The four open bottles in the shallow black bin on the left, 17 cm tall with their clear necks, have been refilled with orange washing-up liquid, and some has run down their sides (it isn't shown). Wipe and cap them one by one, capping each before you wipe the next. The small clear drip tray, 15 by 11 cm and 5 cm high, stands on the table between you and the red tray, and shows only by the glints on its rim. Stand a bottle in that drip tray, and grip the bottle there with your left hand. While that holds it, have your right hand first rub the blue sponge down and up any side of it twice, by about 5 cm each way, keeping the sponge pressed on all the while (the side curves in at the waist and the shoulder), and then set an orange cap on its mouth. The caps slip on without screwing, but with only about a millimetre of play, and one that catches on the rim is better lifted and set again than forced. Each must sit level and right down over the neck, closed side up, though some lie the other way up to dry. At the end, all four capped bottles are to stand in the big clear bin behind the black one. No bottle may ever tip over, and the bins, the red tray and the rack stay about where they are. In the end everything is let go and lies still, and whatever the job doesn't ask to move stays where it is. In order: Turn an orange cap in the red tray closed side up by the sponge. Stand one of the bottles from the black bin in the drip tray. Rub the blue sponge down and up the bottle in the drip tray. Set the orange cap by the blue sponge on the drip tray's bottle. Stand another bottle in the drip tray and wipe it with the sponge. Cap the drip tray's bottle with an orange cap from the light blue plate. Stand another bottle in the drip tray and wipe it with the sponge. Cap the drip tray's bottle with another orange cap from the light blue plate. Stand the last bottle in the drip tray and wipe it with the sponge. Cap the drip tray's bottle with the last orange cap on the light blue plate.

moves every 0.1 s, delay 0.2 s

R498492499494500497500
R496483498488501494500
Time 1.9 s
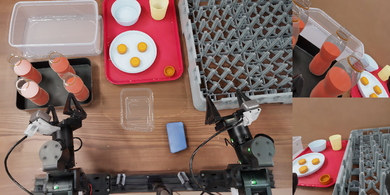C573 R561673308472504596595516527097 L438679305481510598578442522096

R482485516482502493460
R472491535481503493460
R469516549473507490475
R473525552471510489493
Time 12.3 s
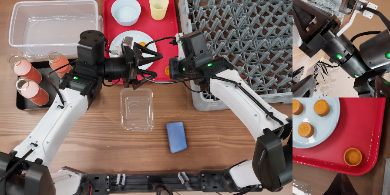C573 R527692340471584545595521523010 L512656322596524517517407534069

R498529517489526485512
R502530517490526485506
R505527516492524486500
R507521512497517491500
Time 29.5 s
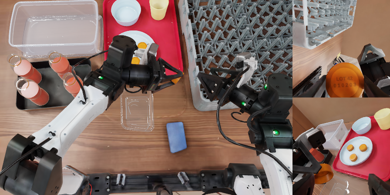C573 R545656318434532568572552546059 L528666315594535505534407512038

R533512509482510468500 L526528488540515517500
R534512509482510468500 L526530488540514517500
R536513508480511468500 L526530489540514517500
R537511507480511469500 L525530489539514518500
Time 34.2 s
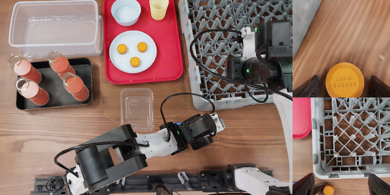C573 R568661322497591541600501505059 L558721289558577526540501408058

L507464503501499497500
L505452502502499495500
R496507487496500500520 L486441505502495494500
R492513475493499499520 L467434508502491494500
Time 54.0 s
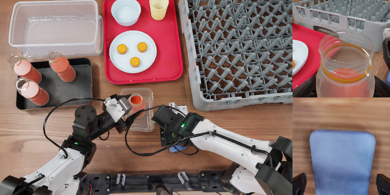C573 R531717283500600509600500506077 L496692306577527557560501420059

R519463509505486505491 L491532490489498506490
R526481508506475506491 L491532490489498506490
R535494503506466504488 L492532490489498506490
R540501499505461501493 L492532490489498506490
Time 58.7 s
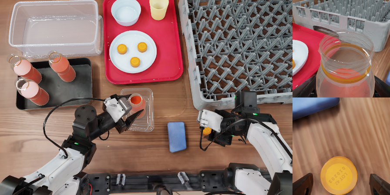C573 R558720290461592511529501596062 L496692306577527557560501420059

R501504498499500497495 L491532490489498506490
R501503499499500497492 L491532490489498506490
R501503498499500497492 L492532490489498506490
R501503498499499497492 L491532490489498506490
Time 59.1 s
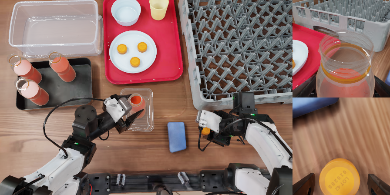C573 R558721290461592511530501595056 L496692306577527557560501420059

R501503498499499497492 L491532490489498506490
R502503497499499497492 L491532489489498506490
R502503497499499497492 L492532490489498506490
R502503498499499497492 L492532490489498506490
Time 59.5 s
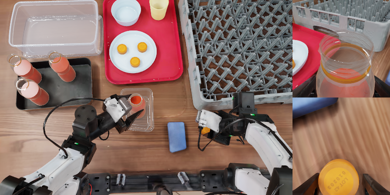C573 R558721290461592511531501595046 L496692306577527557560501420059

R502503498499499497492 L491532490489498506490
R502503498499499497492 L491532490489498506490
R502503498499499497495 L491532490489498506490
R502503498499499497495 L492532490489498506490
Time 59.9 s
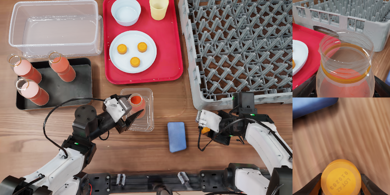C573 R558721290461591511531501595038 L496692306577527557560501420059

R502493504501499497506 L492532490489498506490
R503483510503499497500 L491532490489498506490
R503475511504499497500 L491532490489498506490
R502468514506499498500 L492532490489498506490
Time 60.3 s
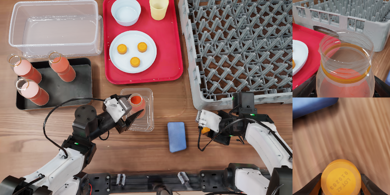C573 R558721289462592510531502595038 L496692306577527557560501420059

R500452513506500498500 L492532490489498506490
R498439511506500499500 L491532490489498506490
R481433518507492505500 L491532490489498506490
R464436523506484512500 L492532489489498506490
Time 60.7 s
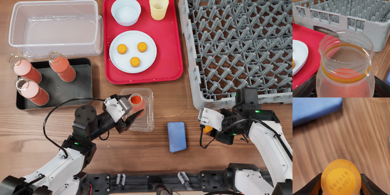C573 R558712289463593508530504595038 L496692306577527557560501420059

R447445526504478518500 L492532489489498506490
R438451526502475521500 L491532490489498506490
R433452525501473523500 L491532490489498506490
R431451525501473523500 L492532490489498506490
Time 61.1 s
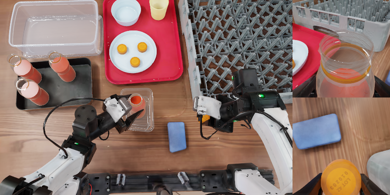C573 R548695295454589503514504599038 L496692306577527557560501420059

R431451524501473524500 L492532489489498506490
R431450523501472525500 L491532490489498506490
R432451523501472525500 L491532490489498506490
R432450523502472526500 L492532489489498506490
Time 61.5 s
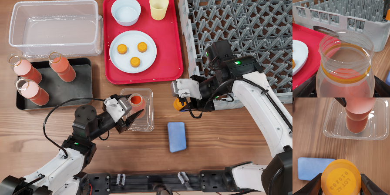C573 R527683303440579484485509599038 L496692306577527557560501420059

R436464516504477521500 L491532490489498506490
R441478510505483517500 L491532490489498506490
R460496498503490508500 L492532490489498506490
R475509493501496502500 L492532489489498506490
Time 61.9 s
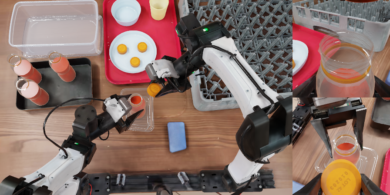C573 R507673310434566465458506591038 L496692306577527557560501420059

R487509494 L491532490489498506490
R493508493499501498500 L491532490489498506490
R496502496 L491532490489498506490
R498498497 L491532490489498506490
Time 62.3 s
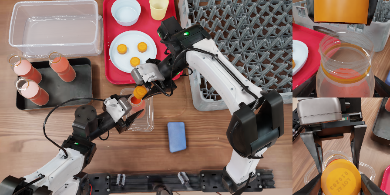C573 R499676309434565463452502588038 L496692306577527557560501420059

R499495497 L492532490489498506490
R499494498 L492532489489498506490
R499494498 L491532490489498506490
R498494498 L491532490489498506490
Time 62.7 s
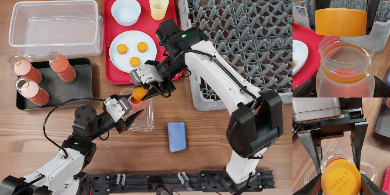C573 R498678308435566463453503588038 L496692306577527557560501420059

R498494498 L492532489489498506490
R498494498 L492532489489498506490
R499494498 L491532490489498506490
R498494498 L491532490489498506490
R499494498 L492532489489498506490
R499494498 L491532490489498506490
R499494498 L491532490489498506490
R499494498 L492532490489498506490
R499494498 L492532490489498506490
R499494498 L491532490489498506490
R499494499 L491532490489498506490
R500495499 L491532490489498506490
R500496500 L492532490489498506490
R500497500 L492532490489498506490
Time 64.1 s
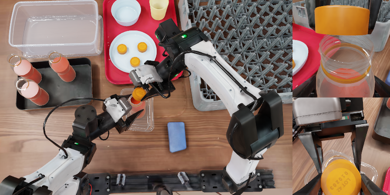C573 R498677308435566463453503588038 L496692306577527557560501420059

R500498500 L491532489489498506490
R500498500 L491532489489498506490
R500498500 L491532490489498506490
R500498500 L492532490489498506490
R500498500 L492532490489498506490
R500500496498499500500 L491532489489498506490
R500503493496499498500 L491532490489498506490
R499508493495499498500 L492532490489498506490
R498512495494499497500 L492532490489498506490
R500513494493499497500 L491532490489498506490
R500512494492499496500 L491532490489498506490
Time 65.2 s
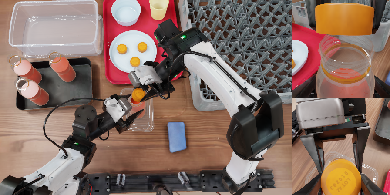C573 R497677307435566462452503588038 L496692306577527557560501420059

R500512493492499496500 L492532489489498506490
R499512493493498497500 L492532489489498506490
R494512496496498499500 L491532490489498506490
R491512497498497500500 L491532490489498506490
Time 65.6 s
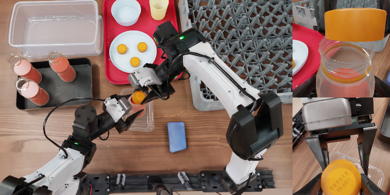C573 R498677305436566460452507587038 L496692306577527557560501420059

R488512496499496500500 L492532490489498506490
R486512495499495500500 L492532490489498506490
R487511496506499493500 L492532489489498506490
R491510497511503486500 L492532489489498506490
R493507498512504480500 L492532489489498506490
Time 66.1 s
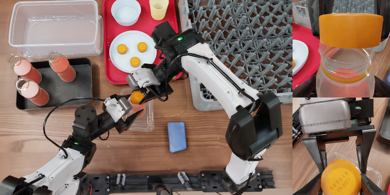C573 R496678305437567461450504587038 L496692306577527558560501420059

R494504500511503478500 L492532489489498506490
R495505502509502479500 L492532489489498506490
R495505504509501482500 L492532489489498506490
R497510504505501487500 L492532489489498506490
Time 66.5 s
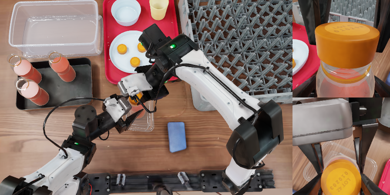C573 R495679305451583474453499588038 L496692306577527558560500420059

R498514503503501490500 L492532489489498506490
R501519503500501491500 L492532489489498506490
R504523503498501490500 L492532489489498506490
R503522503497501492500 L492532489489498506490
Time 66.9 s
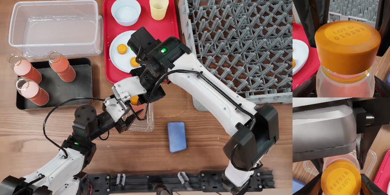C573 R495680305462591482453498588038 L496692306577527558560500420059

R503519503497501494500 L492532489489498506490
R502515502497500495500 L492532489489498506490
R502515502497500495500 L492532489489498506490
R502515502497500495500 L492532489489498506490
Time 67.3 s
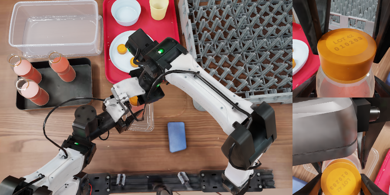C573 R495681305465592482454499589038 L496692306577527558560500420059

R502515502497500495500 L492532489489498506490
R502515502497500495500 L492532489489498506490
R502515503497500495500 L491532489489498506490
R502515503498500495500 L492532489489498506490
R501515503498500495500 L492532489489498506490
R502515503498500495500 L492532489489498506490
R502515502497500495500 L492532489489498506490
R502515502497500495500 L492532489489498506490
R502515502497500495500 L492532489489498506490
R502515503498500495500 L492532489489498506490
R502515503498500495500 L492532489489498506490
R502515502497500495500 L492532489489498506490
R502515502497500495500 L492532489489498506490
R502515502497500495500 L492532489489498506490
R502515503498500495500 L492532489489498506490
R502515503498500495500 L492532489489498506490
R502515502497500495500 L492532489489498506490
R502515502497500495500 L491532489489498506490
R502515502497500495500 L492532489489498506490
R502515503497500495500 L492532489489498506490
R498503502498500500500 L492532489489498506490
R494491501499500504500 L492532489489498506490
R495491501499500504522 L492532489489498506490
R495492501498500503522 L492532489489498506490
R496493502499500503512 L492532489489498506490
R496494502 L492532489489498506490
R497495502 L492532489489498506490
